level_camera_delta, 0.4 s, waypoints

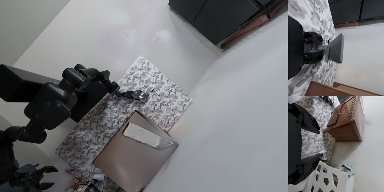R -632 1155 -532, 78 59 -21, -26 -1 -97, 82. L -20 1567 94, 98 20 0, 0 0 -100, 25. Camera 1589, 0 100 6, 100 0 0

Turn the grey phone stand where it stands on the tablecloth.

L493499507500522500475
